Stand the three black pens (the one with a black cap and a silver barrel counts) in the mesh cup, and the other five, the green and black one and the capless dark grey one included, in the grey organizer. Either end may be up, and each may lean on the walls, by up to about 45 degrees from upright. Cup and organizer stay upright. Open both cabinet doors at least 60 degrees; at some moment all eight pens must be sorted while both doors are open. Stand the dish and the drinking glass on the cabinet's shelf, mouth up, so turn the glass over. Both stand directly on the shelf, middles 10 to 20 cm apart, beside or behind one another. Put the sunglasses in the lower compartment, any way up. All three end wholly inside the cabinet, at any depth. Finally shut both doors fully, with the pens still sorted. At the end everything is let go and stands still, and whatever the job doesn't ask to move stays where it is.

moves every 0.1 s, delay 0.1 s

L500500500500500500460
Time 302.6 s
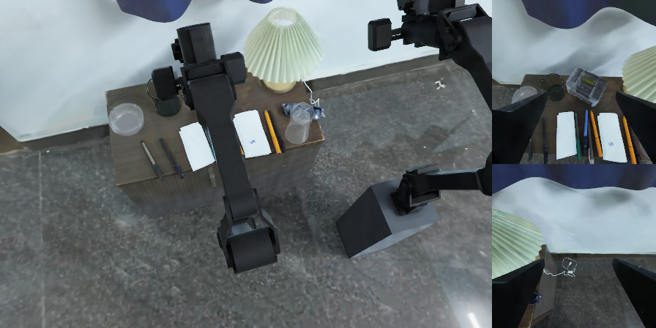C567 R582659410481565574597500525086 L471659377477566572596502529087

L500500500500500500460
L500500500500500500460
L500499500500500500470
L500500500500500500492
hold
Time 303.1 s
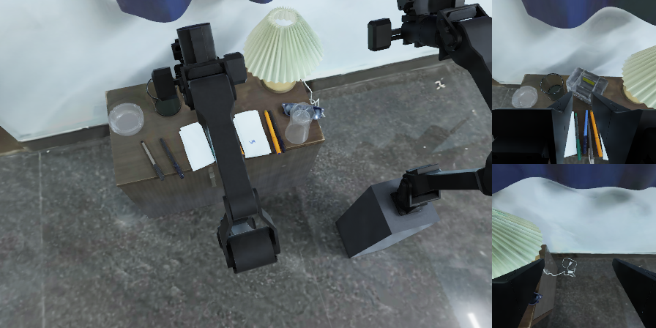C567 R582659410481565573597500525086 L471659377477566572596502529018

hold
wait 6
L496506501497499499500
L484523504491497498500
L469546505483494496500
L457566502476491493500
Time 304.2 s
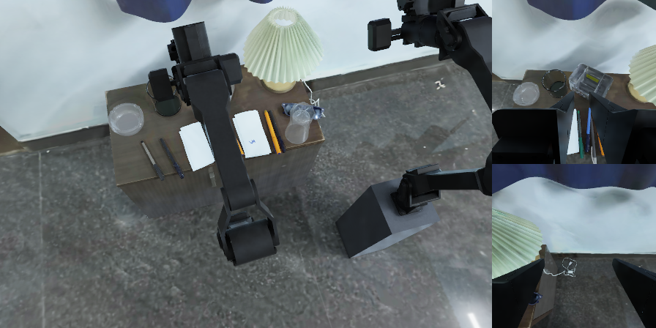C567 R582659410481565573597500525086 L466665378476572565595503532019

L451578494472489490500
L451583484471489487500
L456581475472489485500
L465573471476490485500
L476557473482493487500
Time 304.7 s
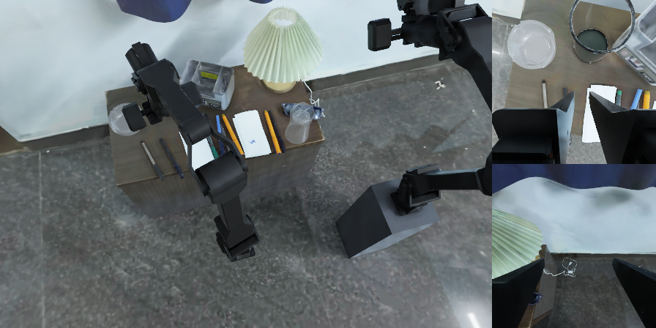C567 R582659410481565573597500525086 L442708370488598517588503548019

L486535482489496492500
L494514492496498497500
L499502499
hold
hold
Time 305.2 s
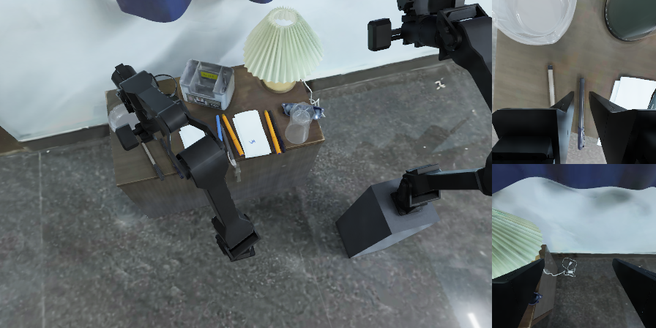C567 R582659410481565573597500525086 L438717365494600507586501551019

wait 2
L500505501
L500510501499501499500
L500509500
L500508501
L500509502
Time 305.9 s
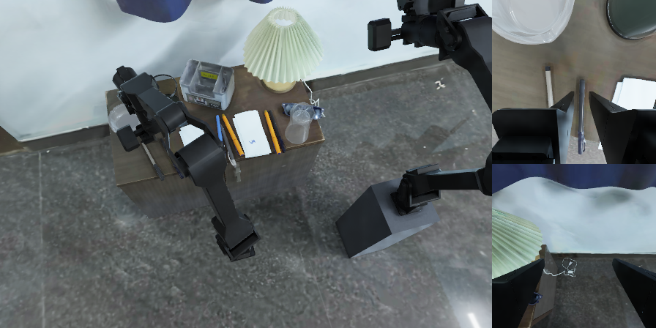C567 R582659410481565573597500525086 L438720366495600506586501550019

L501508501
L500507501
L500508501
L500507500
L500506501
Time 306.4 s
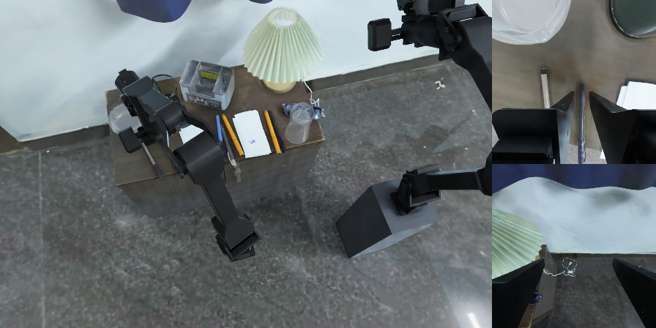C567 R582659410481565573597500525086 L438723366495600506587501550019

L500506501
L500505501
L500504500
L500503500
L501504500
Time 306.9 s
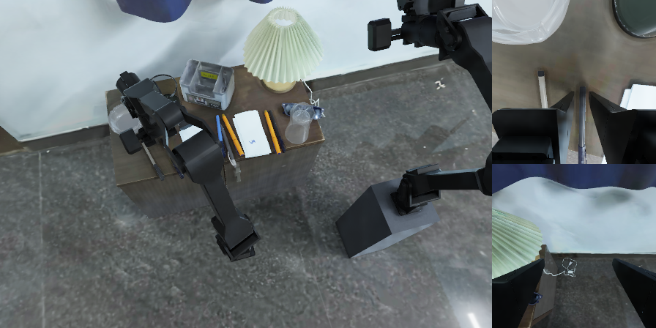C567 R582659410481565573597500525086 L438725366495600506587501550019

L500504500
L500503500
hold
L500501501500501500495
L500501500500501500495
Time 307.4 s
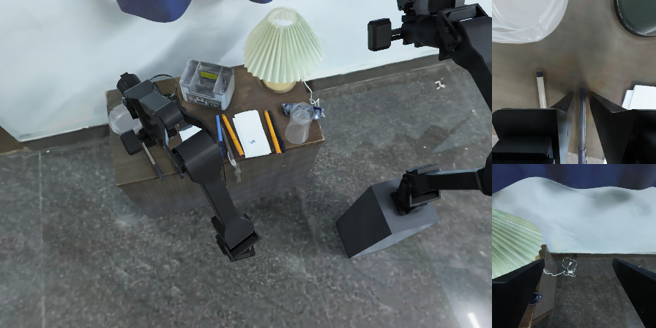C567 R582659410481565573597500525086 L438726366495600506587501550018

L500501500500500500495
L500501499500500500495
L500501500500500500495
L500501500500500500495
L500500500500500500495
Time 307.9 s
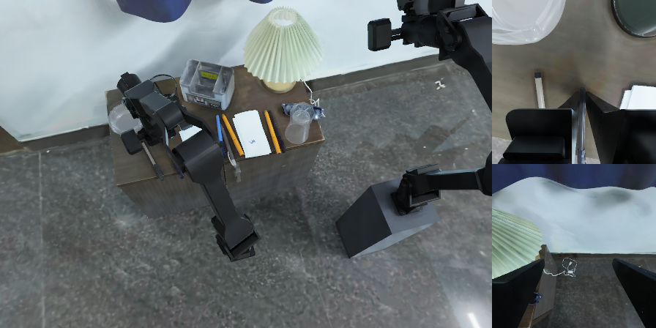C567 R582659410481565573597500525086 L439726367495600507587500549006

L499500499500500500495
L500497500500500500509
L500495499
L500490499
L500487500
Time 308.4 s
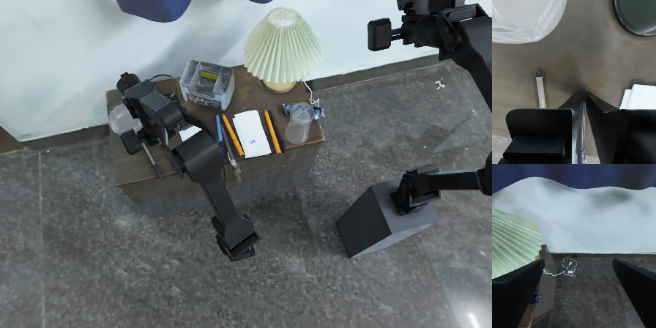C567 R582659410481565573597500525086 L439725366496600507587501550006

L499490501
L500495502
L500498501
L500498501
hold
L500498501
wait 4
L490474522511503507500
L474406564535511523500
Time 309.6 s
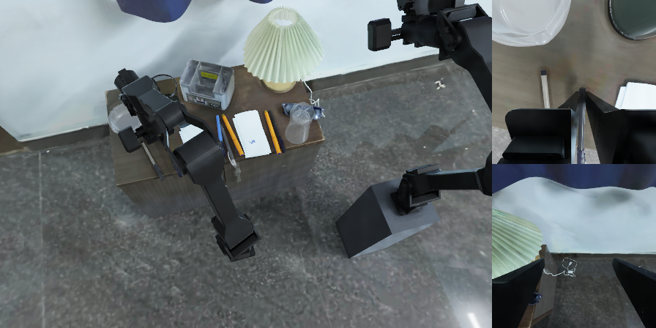C567 R582659410481565573597500525086 L437720368493599510587501549007

L472337587553517537500
L487382553536512526500
L499419524522507516500
L500466508509503507500
L500481505505501504500
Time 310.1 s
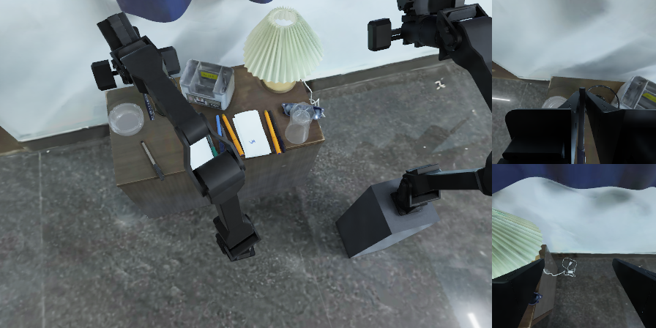C567 R582659410481565573597500525086 L430669393466569564592512536007

hold
L500502500
hold
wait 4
L501499503506500504500
L504499507512499507500
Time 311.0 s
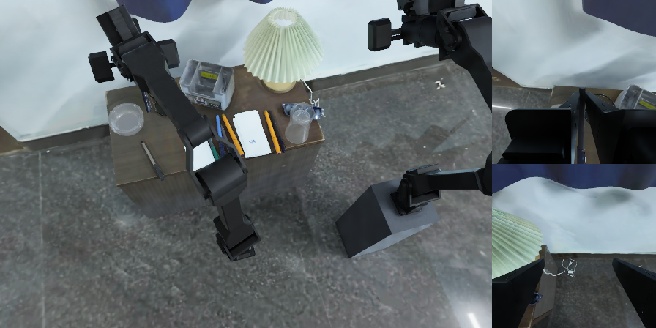C567 R582659410481565573597500525086 L431670393465567565592513536007

L505500509516498508500
L505499509516498508500
L505499509516498507500
L504497509517498506500
L505498510517499505500
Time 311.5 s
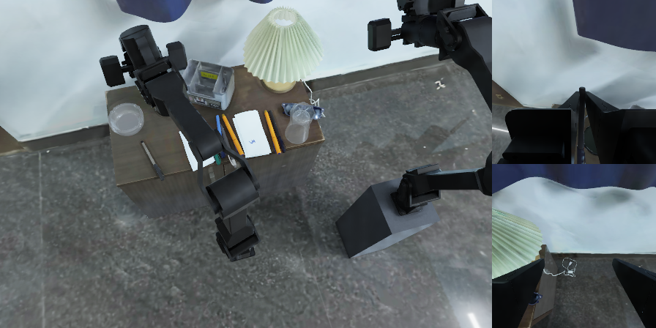C567 R582659410481565573597500525086 L433669398455541579589514543007

L504498510517499504500
L504497510517499504500
L504498511517500503500
L504498511517500502500
L504498511517501501500
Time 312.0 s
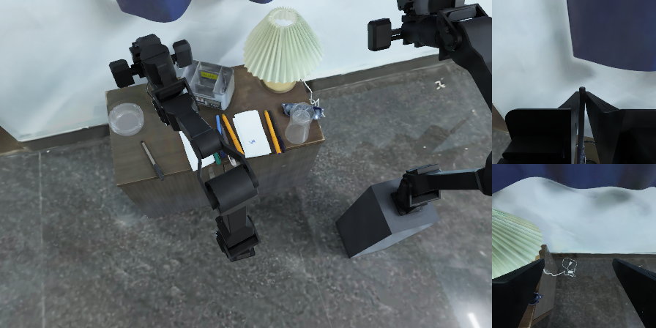C567 R582659410481565573597500525086 L435668403453513587588505547007

L502504507511501500500
L501511503504500500500
L500515501
L500515501
L499514500
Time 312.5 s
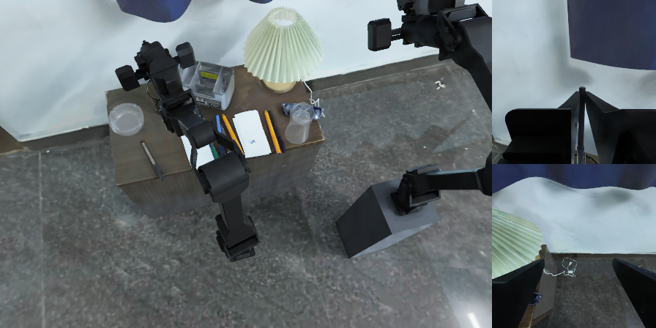C567 R582659410481565573597500525086 L436671405453504588588500548007

L500514501
L500514501
L500514500
L500515500
L500514501
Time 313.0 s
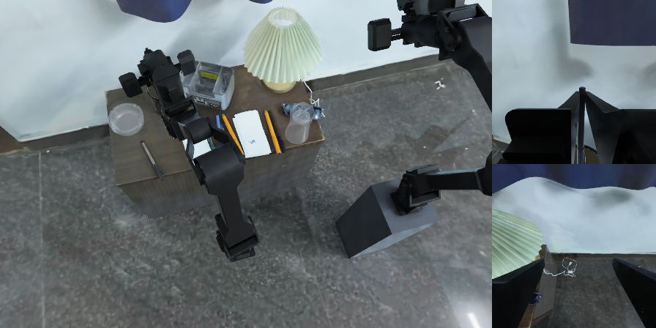C567 R582659410481565573597500525086 L435679405452504588588500548007

L500515501
L500515500
L500515500
L500515501
L500514501
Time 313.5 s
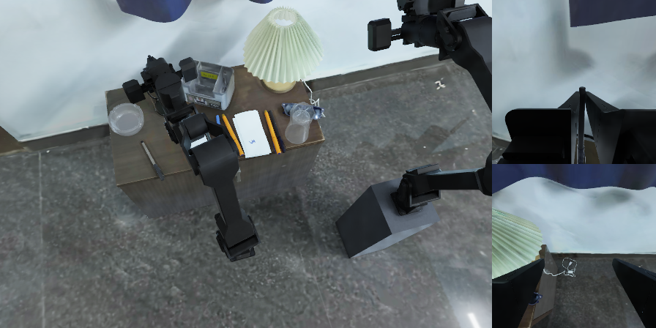C567 R582659410481565573597500525086 L435686405452504588588500548007

L500513500
L500512500
L500511500
L500509501
L500508500
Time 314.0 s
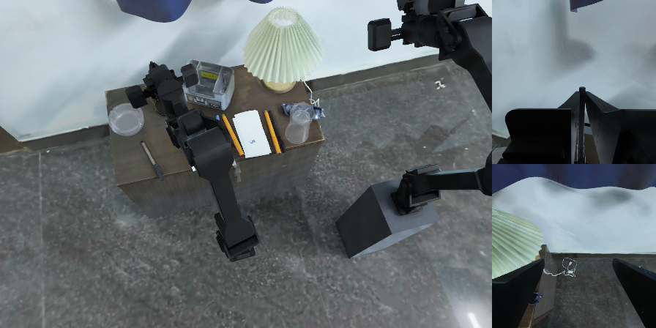C567 R582659410481565573597500525086 L435691406452504588588500548007

L499504500499500500514
L500502500499500500512
L501501500500500500506
L501500500500500500495
hold
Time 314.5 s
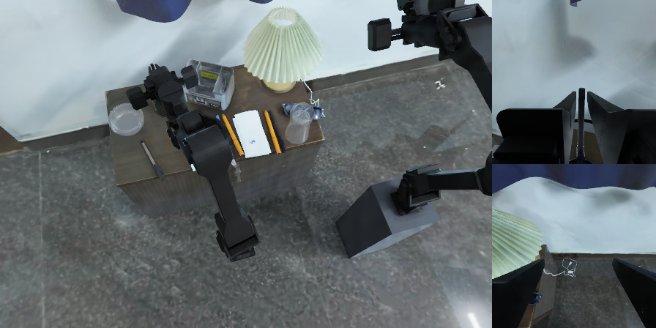C567 R582659410481565573597500525086 L435692406452505588588501548017

hold
hold
hold
L501499496
L504498493
L505498492
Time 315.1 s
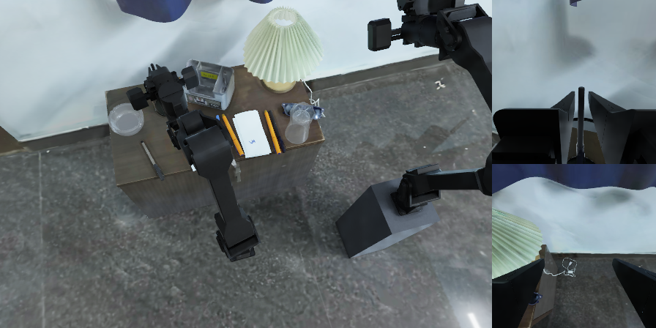C567 R582659410481565573597500525086 L436692405452505588588501548017

L505498492
L501501491494501497500
L497503491489501493500
L495505492486500491500
L496503493486500491500
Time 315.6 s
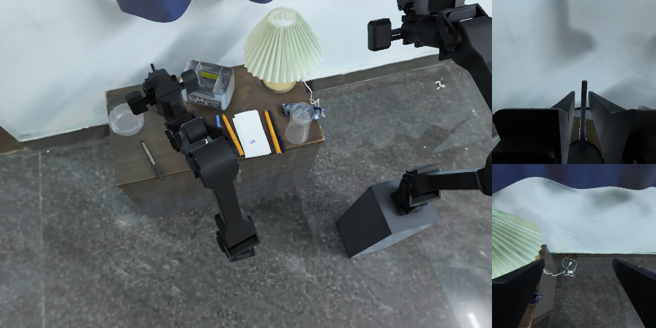C567 R582659410481565573597500525086 L436693401454517587588500547017

L496502493486500491500
L495503492485500491500
L495502492485500492500
L496502492485501492500
L494501492485501491500
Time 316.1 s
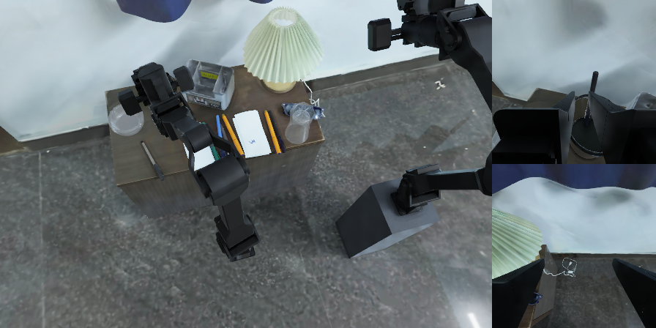C567 R582659410481565573597500525086 L433694397459547578588499547017

L495501492485501491500
L497501495491500495500
L497502496491500495500
L497501495489501494500
L496500494490501494500
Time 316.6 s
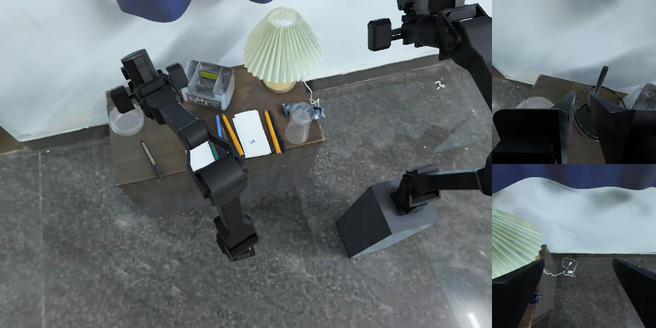C567 R582659410481565573597500525086 L432694394465564568588498547017

L497500496491501495500
L497500496491500495500
L497500495491501495500
L496500496493501496500
L497500497493501496500
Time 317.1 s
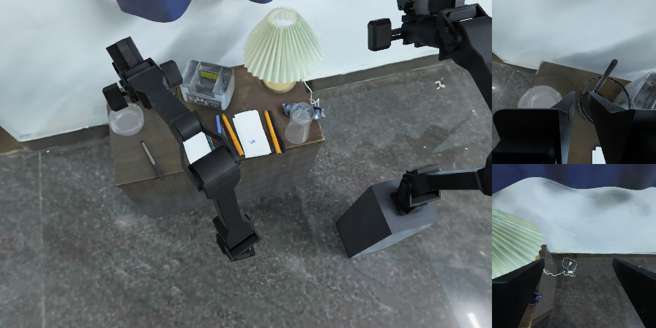C567 R582659410481565573597500525086 L429693392473578557589497546017

L498500497493500496500
L497500496493501496500
L497500496493501495500
L497500497494501496500
L498500497494501496500
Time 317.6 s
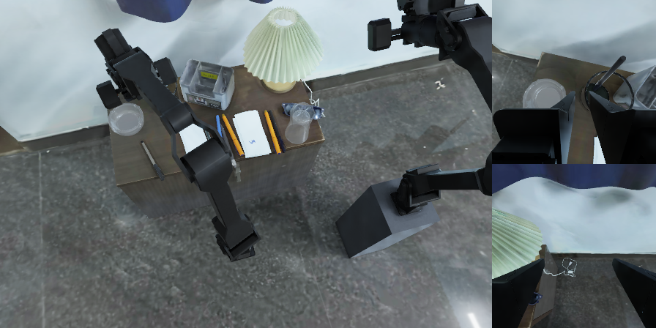C567 R582659410481565573597500525086 L428693390480586547589496545017

L498499497494501496500
L497499496493501496500
L498500497493501495500
L498500497494501496500
L499500499497501498500
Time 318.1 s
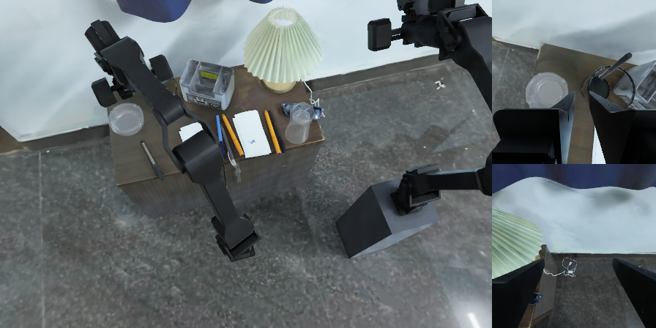C567 R582659410481565573597500525086 L427693389487592538589494544017

hold
hold
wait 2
L495528475489497497500
L493574426467493489500
L498582408461493485500
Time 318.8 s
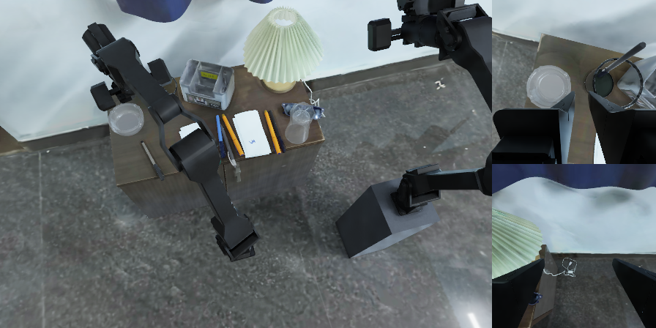C567 R582659410481565573597500525086 L425705378491597521588498548017

L503544444477497490500
L502509488495500498500
L500498502
hold
hold
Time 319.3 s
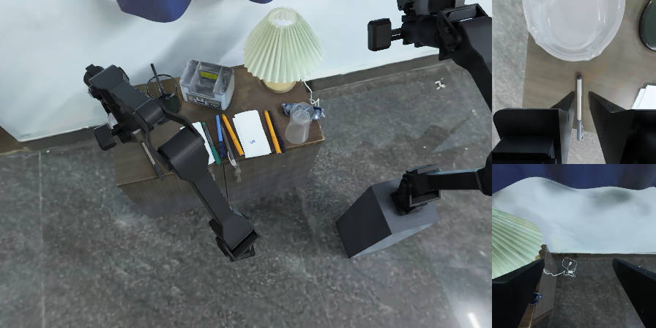C567 R582659410481565573597500525086 L426716363500600500586501550017

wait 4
L500506500502499501500
L500511499504499502500
L500514499505499503500
L500513499505499503500
L500512500503499502500
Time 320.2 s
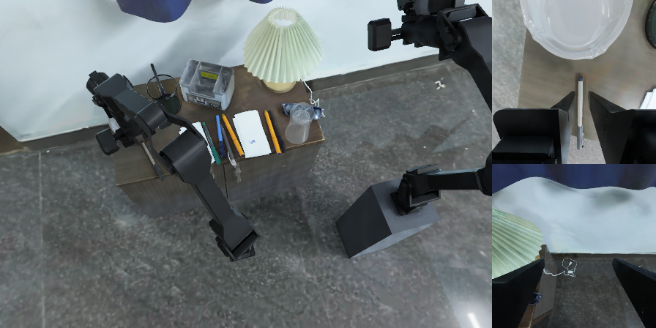C567 R582659410481565573597500525086 L426721363496600505586501552017

L500511501
L499509501
L500508501
L500507500
L500505500
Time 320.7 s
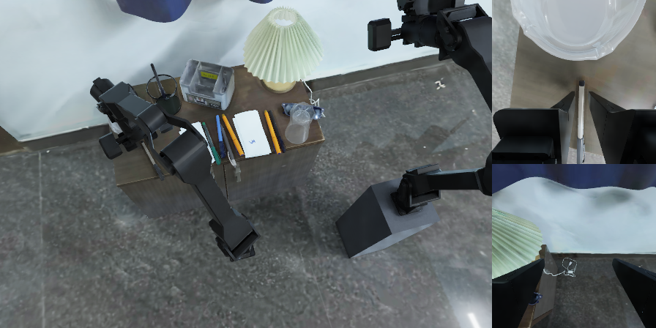C567 R582659410481565573597500525086 L426725363495600506585501552017

L499504500
L499504501
L500503500
hold
L500501500500500500495
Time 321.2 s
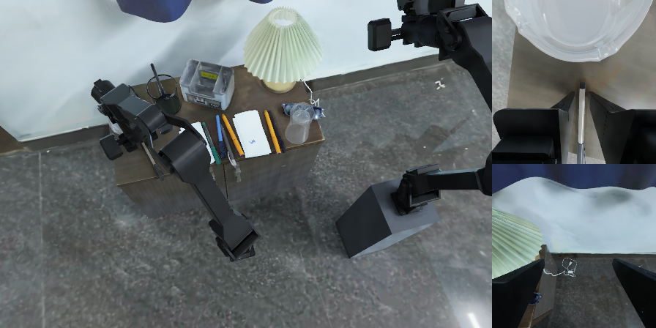C567 R582659410481565573597500525086 L426726363495600506585501552017

L500501500500500500495
L500501500500500500495
L500501500500500500495
L501501499500500500495
L500501499500500500495
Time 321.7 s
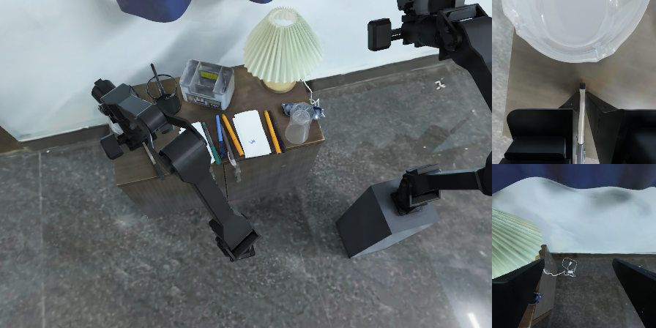C567 R582659410481565573597500525086 L426726363495600507585501552005

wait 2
L500497500500500500509
L501494500
L500490500
L499487501
L500488500504503501500
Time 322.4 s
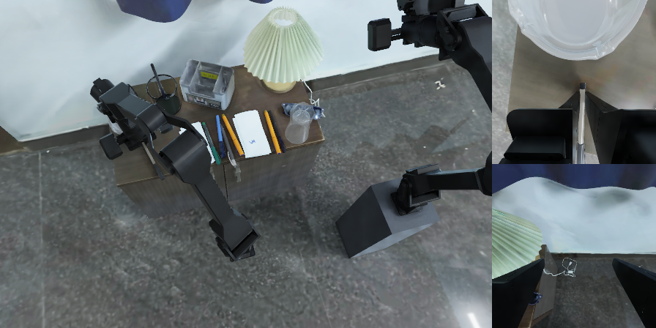C567 R582659410481565573597500525086 L426724363496600506585500552005

L502489499508506501500
L502490498510508501500
L502490499511508501500
L500493500507504501500
L500497501
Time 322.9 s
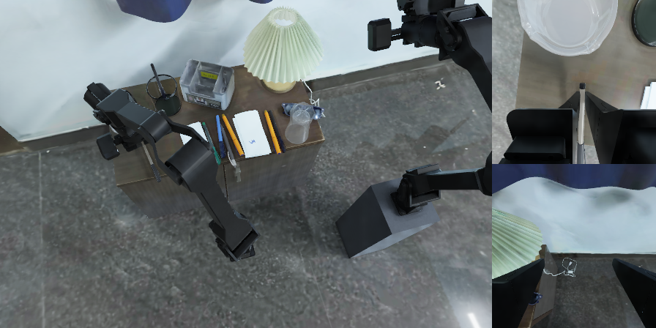C567 R582659410481565573597500525086 L427719362496598521590494543005

hold
hold
L499498501
L500498501
hold
hold
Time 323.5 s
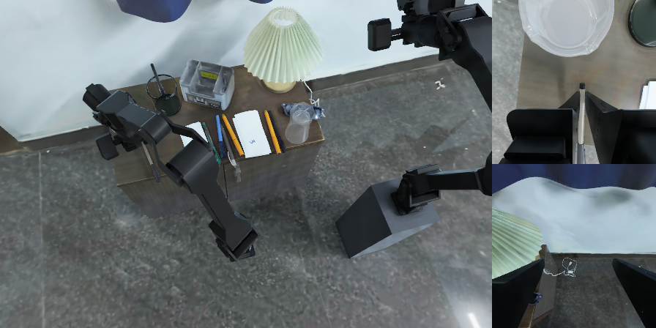C567 R582659410481565573597500525086 L427719362495598521590495543005

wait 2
L502475529510508506500
L518416585533527518500
L518427572528523516500
L540398575535529519500
L546402560532527518500
L535430540522519512500
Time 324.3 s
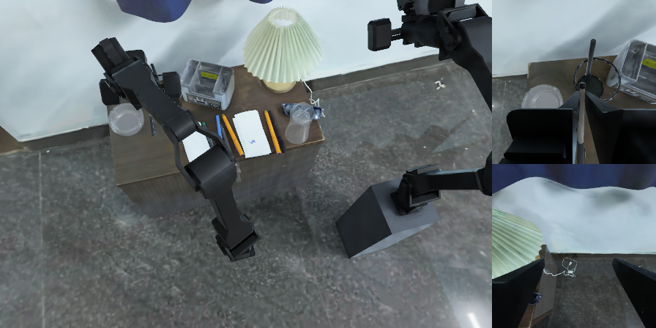C567 R582659410481565573597500525086 L442676397492569572599510501005

L509483507505505503500
L498505498
L499502500
hold
hold
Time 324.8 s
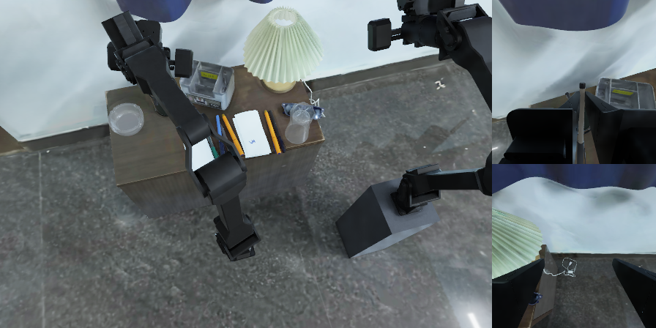C567 R582659410481565573597500525086 L443673399493567574599513498005

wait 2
L501500505507500502500
L502498510513499505500
L502498512516500506500
L502497512516500505500
L501498511516500505500
L502498511516500505500
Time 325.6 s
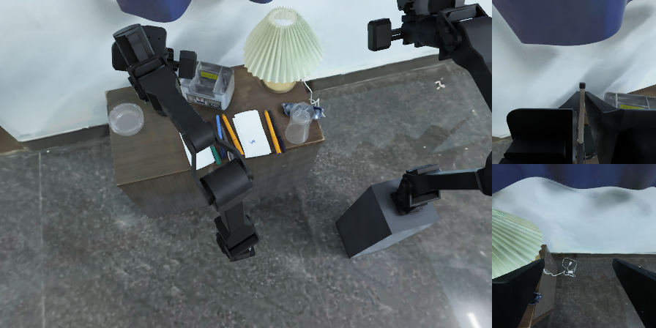C567 R582659410481565573597500525086 L444673403488548587598521502005

L502497511515500505500
L502497510515500505500
L502505506509500503500
L500511502503500501500
L499514500
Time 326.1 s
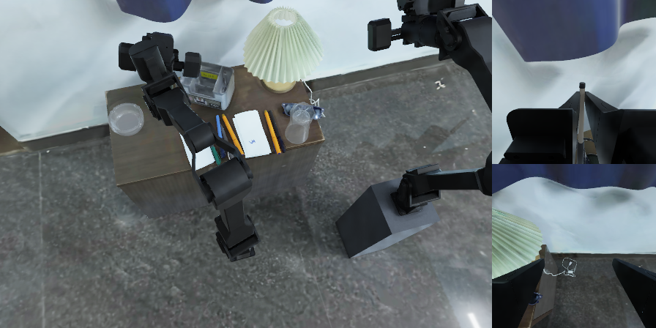C567 R582659410481565573597500525086 L445674408485527595596526507005

L499513499
L500514499
L500514499
L499514499
L499514500
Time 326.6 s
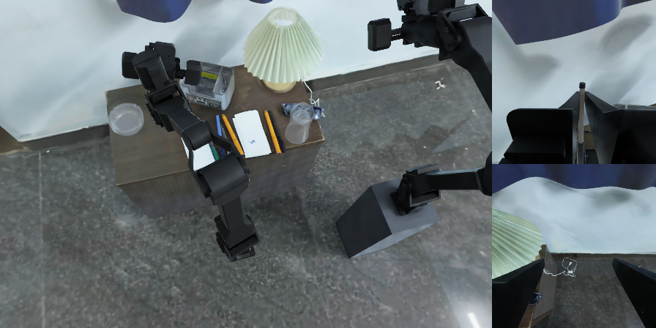C567 R582659410481565573597500525086 L445681407485527595596526508005

L499514500
L500514499
L499513499
L499514499
L499514500
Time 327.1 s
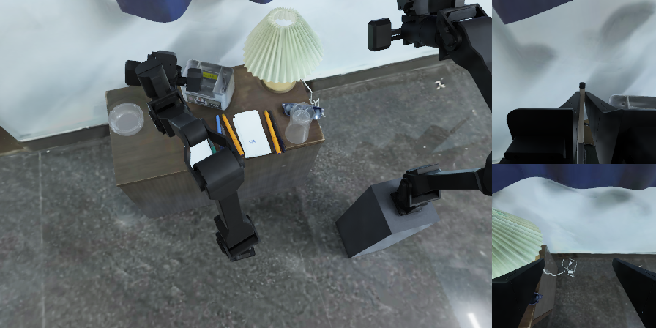C567 R582659410481565573597500525086 L445687407485527595596526508005

L500514500
L500514499
L499514499
L499512500
L500511500
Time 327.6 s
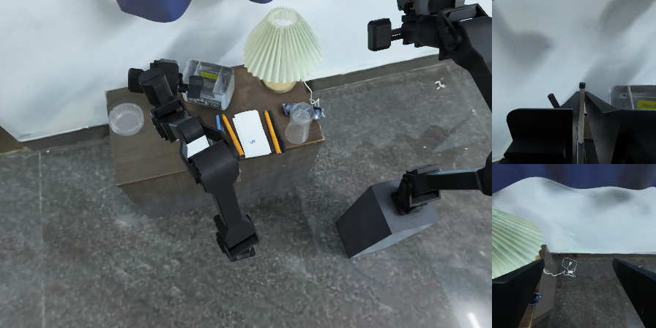C567 R582659410481565573597500525086 L444694407485527595596526508005

L500508500
L500508499
L500504499500500500514
L500502499500500500512
L500500500500500500507
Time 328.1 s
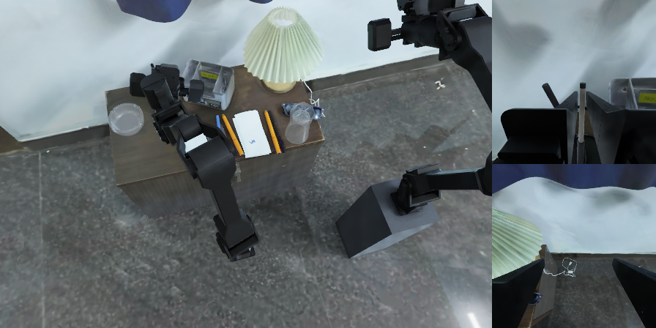C567 R582659410481565573597500525086 L445697406485527595596526508016

hold
hold
hold
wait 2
L500499497
L501497493
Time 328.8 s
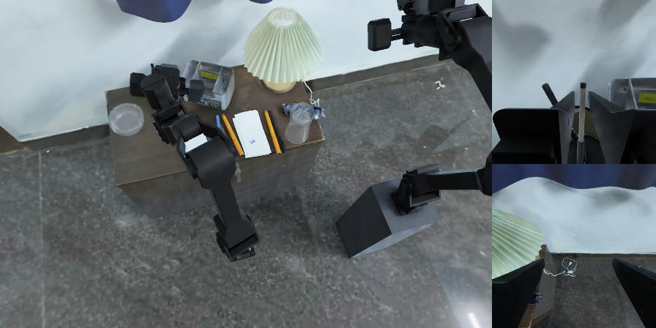C567 R582659410481565573597500525086 L445697406485527595596526508017

L502496490
L502496491
L503500490494499495500
L504502489490497491500
L504502488488496489500
